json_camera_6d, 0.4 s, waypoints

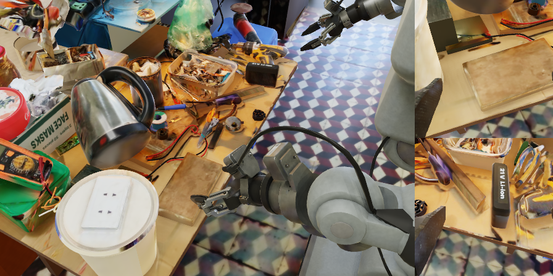R 280 -284 1076, -76 35 56, 20 -69 70, 87. L 2 90 713, -60 4 80, 66 -54 52, 88. Camera 739, 0 -70 -71
{"right": {"position": [0.280, -0.284, 1.076], "rotation": [-0.624, -0.640, -0.448, 0.201, -0.686, 0.700], "gripper": 0.087}, "left": {"position": [0.002, 0.090, 0.713], "rotation": [-0.454, -0.839, -0.300, 0.663, -0.542, 0.516], "gripper": 0.088}}

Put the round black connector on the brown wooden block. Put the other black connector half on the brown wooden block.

{"right": {"position": [0.228, -0.214, 1.063], "rotation": [-0.766, -0.526, -0.369, 0.143, -0.700, 0.700], "gripper": 0.062}, "left": {"position": [-0.015, 0.049, 0.797], "rotation": [-0.444, -0.835, -0.324, 0.658, -0.550, 0.514], "gripper": 0.059}}
